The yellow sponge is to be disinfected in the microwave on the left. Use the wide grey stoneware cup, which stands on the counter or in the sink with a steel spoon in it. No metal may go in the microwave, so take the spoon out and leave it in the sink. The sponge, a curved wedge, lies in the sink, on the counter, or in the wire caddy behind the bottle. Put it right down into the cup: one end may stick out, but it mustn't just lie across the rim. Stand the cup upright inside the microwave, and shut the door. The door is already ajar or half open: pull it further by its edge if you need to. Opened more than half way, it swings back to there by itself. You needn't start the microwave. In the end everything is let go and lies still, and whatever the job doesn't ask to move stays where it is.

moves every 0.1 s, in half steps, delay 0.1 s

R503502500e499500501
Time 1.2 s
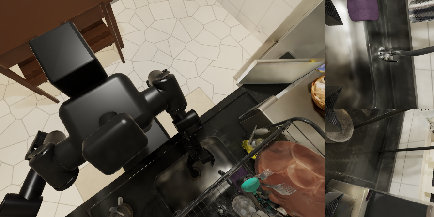C572 R409722161567558454445498416103e373702273 L561762238536562430410502456104e494706354

R507510499e498496504
R516520499500500503500e494492508
R523530501500502506500e491488514
R532538505e490484518
R539544510500502503500e488482522
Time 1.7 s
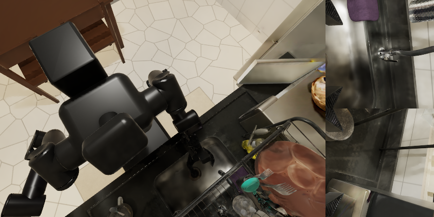C572 R413727160565559452443495418103e372700276 L561762238536562430410502456104e494706354

R542552515500504506500e486478526
R549558526501504504500e485474528
R554560534503504503500e484470529
R552562541503506503500e484468529
R554560551503508500500e483464532
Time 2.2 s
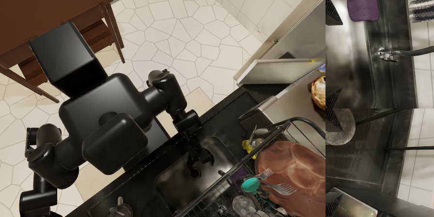C572 R424740164559561447438492422103e369694282 L561762238536562430410502456104e494706354

R550562562506510500500e483460532
R546560569508512500500e483458532
R543554578507514499500e486458532
R537548583508516500500e486454532
R527546590513518499500e488454531
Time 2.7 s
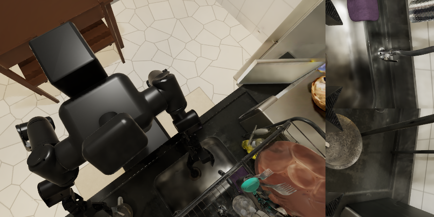C572 R433754179550563441427494432103e365684290 L561762238536562430410502456104e494706354

R523538591513518499500e488454528
R514536591513520502500e489454527
R510528589513520502500e491456522
R504522584513518502500e492458521
R499518578513516502500e494462517
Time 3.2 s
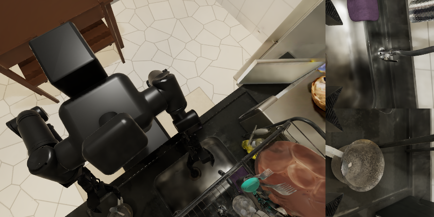C572 R435761199538569438416498446103e363674296 L561762238536562430410502456104e494706354

R498514568513516502500e495468515
R495510556510512502500e497474511
R497506541507508502500e497480508
R498504527504506502500e498488504
R501500513e499496501
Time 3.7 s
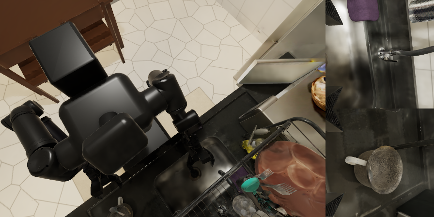C572 R434763211530574440410500455103e362668299 L561762238536562430410502456104e494706354

R503500506
hold
hold
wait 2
R504510496500508500484
R510520490501516501484
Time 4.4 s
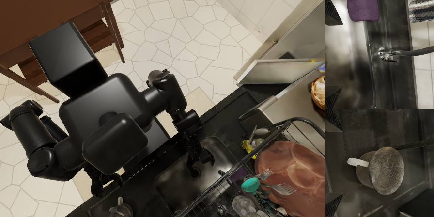C572 R434764211528574439410500457101e363669298 L561762238536562430410502456104e494706354

R512516492501514499486e499534482
R514512489500514497466e492534471
R514520489500516500471
R520524486500520500478
R517520489500518500492e513542482
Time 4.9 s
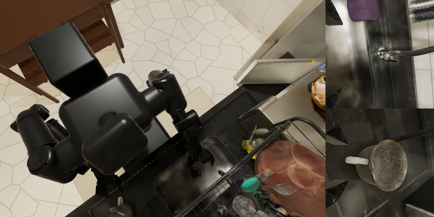C572 R437769209518575436404499472060e366677296 L561762238536562430410502456104e494706354

R515518486499512499476e498538466
R515520483499508499478
R513524482500510500483
R513524482501512499494e507538469
R510518485501510499500e493532457
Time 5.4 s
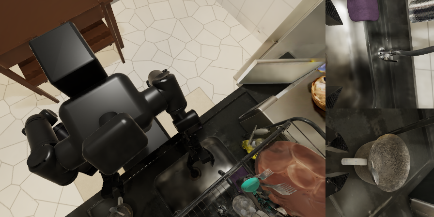C572 R439775206510575435401500484038e369686292 L561762238536562430410502456104e494706354

R509516480497500500492
R509520480499498499493
R505524479500500500495e491524459
R502522476e487524451
R506516480
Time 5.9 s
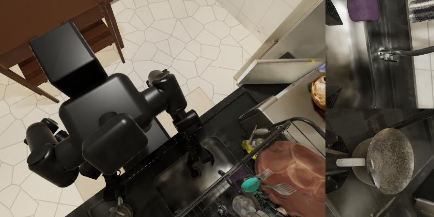C572 R440780201510575434401500485031e368692284 L561762238536562430410502456104e494706354

R506516483500498500495
R505518482500500500495
R502510479500500500493e493514466
R503500480500500500495e488508464
R503496486497498500474
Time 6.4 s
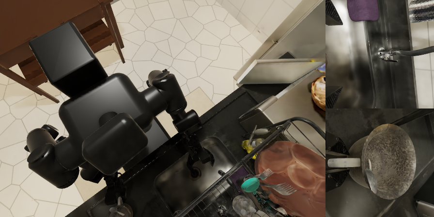C572 R441783197510575435401500485024e367695278 L561762238536562430410502456104e494706354

R503498494499500499476
R502498496500500500485
R502498496500500500493
R502498496499500499493
R500498497499500499493
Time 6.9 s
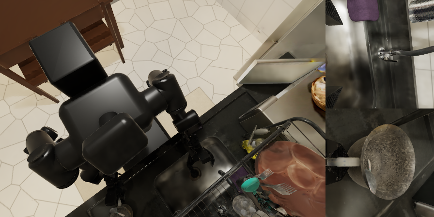C572 R441783197510575435401500485009e366695276 L561762238536562430410502456104e494706354

R500486506
R501474513499496501492
R504472519499494501492
R506474521499492499492
R506478521499492499492
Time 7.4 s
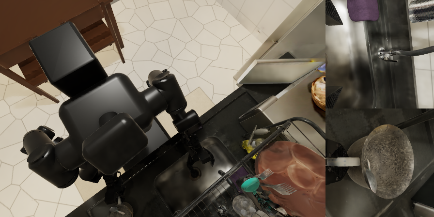C572 R441779201512575435402499481009e364692277 L561762238536562430410502456104e494706354

R508480523499492499492
R509478522497492497492
R508478520497492497492e480482494
R526462531499482499492e471478481
R545444540499470499492
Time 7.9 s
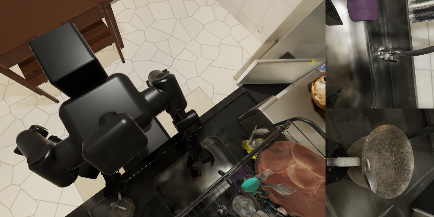C572 R443775208518576437404499471009e359688275 L561762238536562430410502456104e494706354

R565432532499464496492
R569432521497464497492
R573428511497466497492
R576426511499466496492
R576426508497466494492
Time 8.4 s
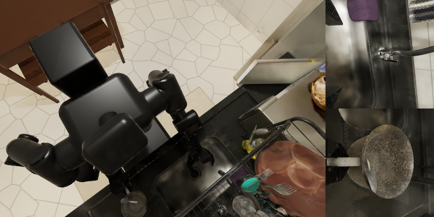C572 R459761216537577447418499442009e355688264 L561762238536562430410502456104e494706354

R578426507497466494492
R579426508497466494492
R579422505495468494492
R551446496495482494492
R526468490496496493492
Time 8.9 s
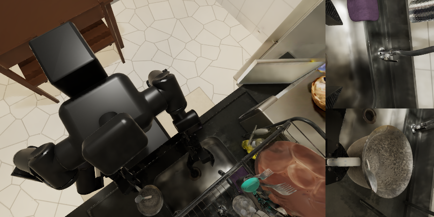C572 R474747219551576459437499422009e359694254 L561762238536562430410502456104e494706354

R507488493
R506490497
R506490497
R504492499
R504492499
R503496500
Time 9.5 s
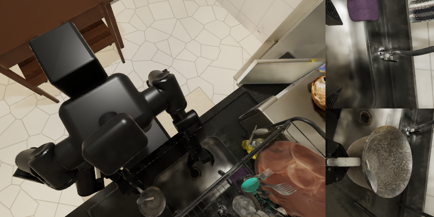C572 R475746218552575458437500422009e360696253 L561762238536562430410502456104e494706354

hold
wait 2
R504504499e506504500
R513518496503500500492e511512498
R524540497506502497492e521522494
R540560496507502496492e531530490
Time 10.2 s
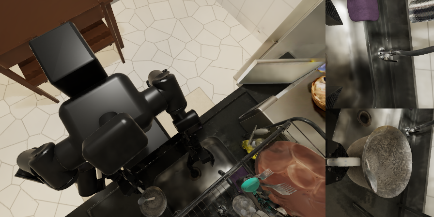C572 R478749218552575459436502423009e363698252 L561762238536562430410502456104e494706354

R551576499509500497492e544538486
R565586499509498497492e556544481
R576590500507496496492e563546474
R586592501506494495492e572544468
R592592504503492494492e578542466
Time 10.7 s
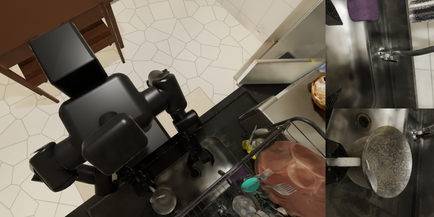C572 R494771218556576466438510422009e376707247 L561762238536562430410502456104e494706354

R596588506500488497492e582538462
R596584506497484497492e586532457
R593574500494482497492e585524456
R586566496490482498492e584518455
R578556490489482500492e581512457
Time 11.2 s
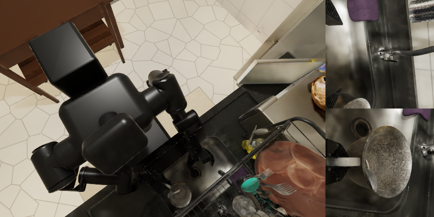C572 R516791220561574471449509414009e395715238 L561762238536562430410502456104e494706354

R570546487487482498492e573506461
R559538481487484498492e563502465
R544530480489486500492e553498472
R533520483490490501492e540498479
R522508488493494501492e526498487
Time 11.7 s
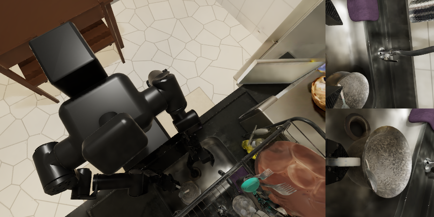C572 R528801216565571473461501408009e409716231 L561762238536562430410502456104e494706354

R513500493e511498495
R506498497
hold
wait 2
R501504499
R501506499
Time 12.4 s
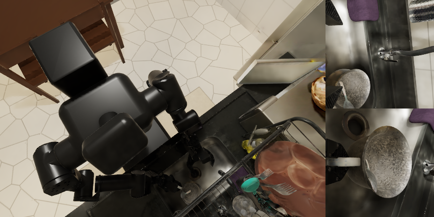C572 R530801216565571473462500407009e411715229 L561762238536562430410502456104e494706354

R501508499
R503506500
R503506500
R503506500
R503508500
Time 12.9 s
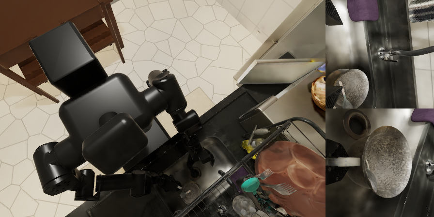C572 R530803216565571473462500408009e412716230 L561762238536562430410502456104e494706354

R503508500
R503506500e506498489
R503506500e507496488
R502506496
R497508494
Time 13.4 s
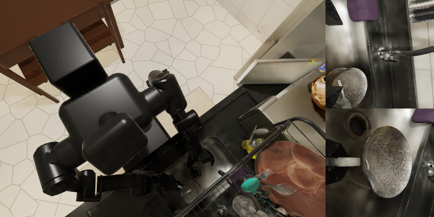C572 R530805216565571473462500407009e414715229 L561762238536562430410502456104e494706354

R500508497
R503508500
R503506500500500497492
R503506500
R501508499
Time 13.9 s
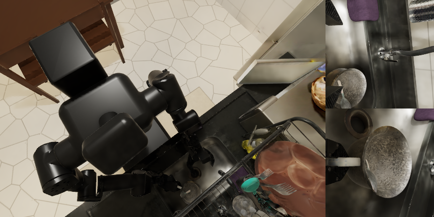C572 R530807215566570473462500408009e415715229 L561762238536562430410502456104e494706354

R500508503e509498492
R501508501e509496489
R500508497
R499508493
R501508499
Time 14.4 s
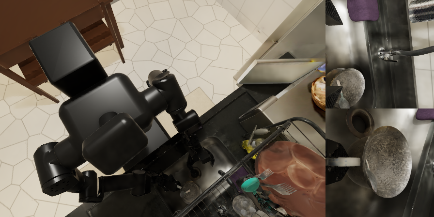C572 R530810215566570473462500408009e416715229 L561762238536562430410502456104e494706354

R504506502
R503504500
R503504500
R503506500
R503506500
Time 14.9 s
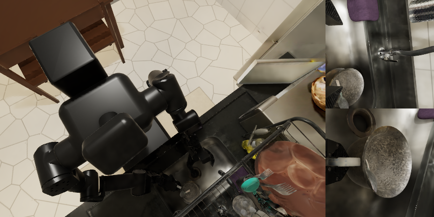C572 R530811216566570473462500408009e417715229 L561762238536562430410502456104e494706354

R501506499
R501506499e509496492
R501506499e510496490
R499508499
R500500500
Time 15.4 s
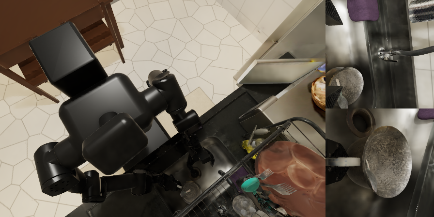C572 R531812216566570473462500408009e419715228 L561762238536562430410502456104e494706354

R500500500
hold
hold
hold
R499502499500500500528
R499502499500500500528
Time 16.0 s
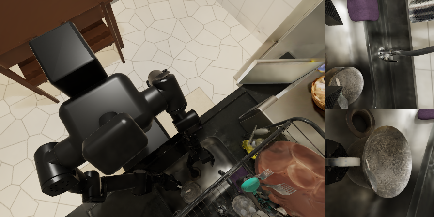C572 R531812216566570473462500408012e419715228 L561762238536562430410502456104e494706354

R497502500500500500524
R493506501500500500510
R493508501
R493508501
R496504501
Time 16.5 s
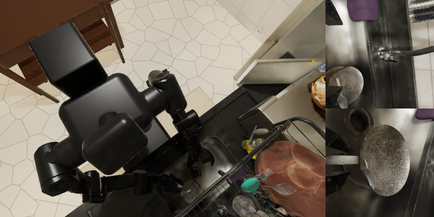C572 R531812215567569473462500408036e418715228 L561762238536562430410502456104e494706354

hold
R489488505
R478474509
R460458513
R450448517
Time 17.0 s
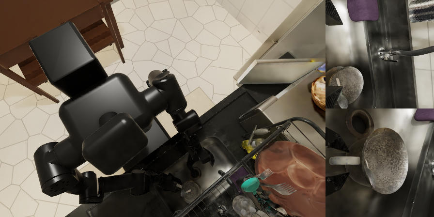C572 R528807217567569472462500408036e412714226 L561762238536562430410502456104e494706354

R437440509
R431438502500502500500
R418438486500504500500
R416436480501504499500
R412438470499506499500
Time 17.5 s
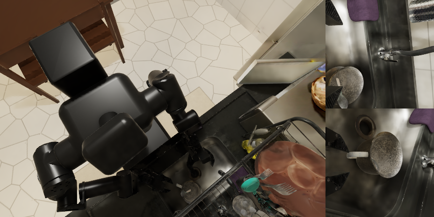C572 R510791216567569471460501408036e391707219 L561762238536562430410502456104e494706354

R415438473499506499500
R413438475500506500500
R412436473500506500500
R412436473499506499500
R413438475
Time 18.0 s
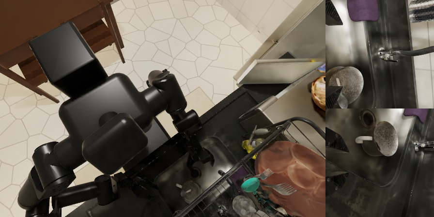C572 R488775209566568467455500411036e371692213 L561762238536562430410502456104e494706354

R413440475500504500500
R412438473500506500500
R410438474500506500500
R410440474499506501500
R412440476
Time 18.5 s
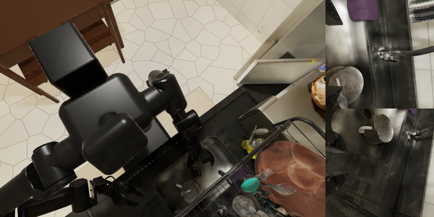C572 R467758203565567464451500413036e357668208 L561762238536562430410502456104e494706354

R412440476500504500500
R444468487
R476496498
R498500504
hold
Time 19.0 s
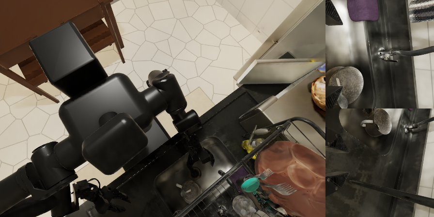C572 R456751199564567462449500414036e354651205 L561762238536562430410502456104e494707353

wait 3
L498510486500494500488
L495520472499488501488
L486530450496482504471e498522460
L486534442494478503476e502524452
L481536439498474510469
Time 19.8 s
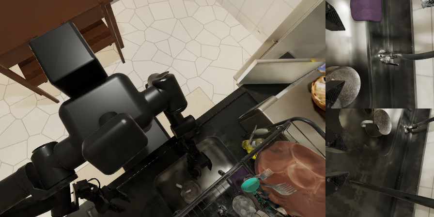C572 R456751200565567463450500414036e354651205 L561767231544561435417501444079e493710346

L481536441499470517479
L482526446499470523479e501526428
L484524460505470526487e530524444
L493516469506474524487
L493514469505476526492
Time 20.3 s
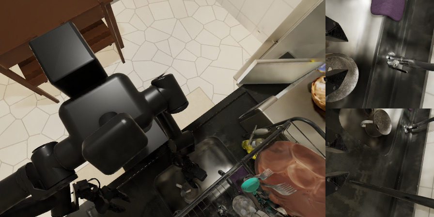C572 R456751200565567463450500414036e354651205 L556776222546573450436488424050e493716330

L494514473506474527491e540514452
L495514477506474527494e542512455
L499510479505474526493
L496512481506474527500
L496510481506474527495e537504457
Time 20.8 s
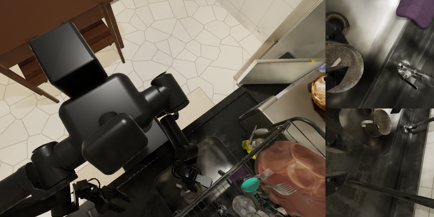C572 R456751200565567463450500414036e354651205 L552781218535587465461480410039e501719319

L496510481506476527500e539502460
L496512484508476529500
L496512484506476530500
L495510483506474530500e532498461
L495510486508474529500
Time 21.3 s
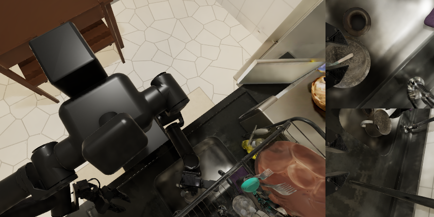C572 R456751200565567463450500414036e354651205 L550784215516596477489479403036e508719308

L495510486506476527494
L493510484505474528494
L499506490505486517495
L499504490505488514500
L493506490505484520500e533494485
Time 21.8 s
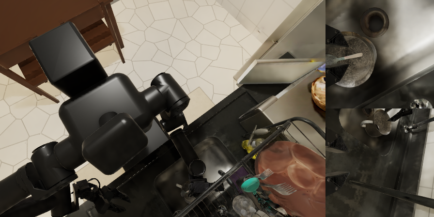C572 R456751200565567463450500414036e354651205 L548787213499599484510484402031e513718301

L495506491504484519500e534494490
L502508496505486514500
L496510493506484519500
L493508490505482520500
L499500490502490511500e524494494
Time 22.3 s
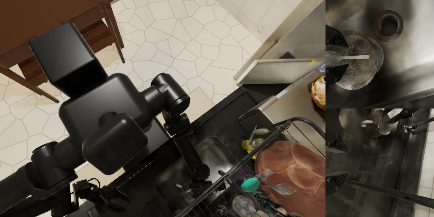C572 R456751200565567463450500414036e354651205 L546789211484598487527492404031e518716297

L502498496e522498506
L508500503
hold
hold
hold
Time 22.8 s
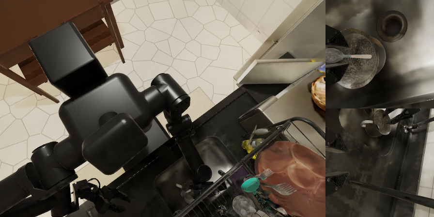C572 R456751200565567463450500414036e354651205 L546789211483598488528493404031e521715295

L499516496499506501494
L497532491498512504494
L493548493500510503495
L495554491500506503500e537488490
L489558494e536488488
L499558499
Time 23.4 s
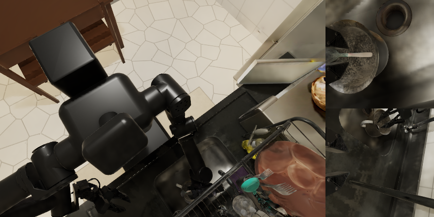C572 R456751200565567463450500414036e354651205 L544801208479597487522492403025e526714292

L492554494
L486552491
L489530494500500500476e513490485
L494506497500500500476e511496498
L506498500500502497484
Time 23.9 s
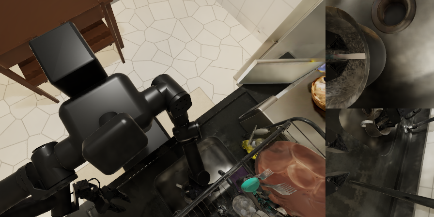C572 R456751200565567463450500414036e354651205 L541811207479597488522492403010e529711288

L503500500501500499491
L499500499500500500491
L499498499500500500491
L499482499
L500464500
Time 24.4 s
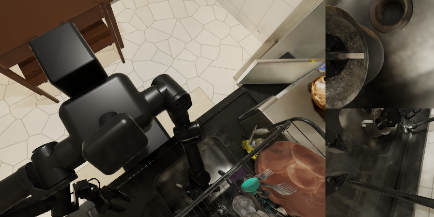C572 R456751200565567463450500414036e354651205 L542809207480597488522493403010e530711290

L503442500
L504426504e519506540
L503420503e526502539
L508422506
L504420504
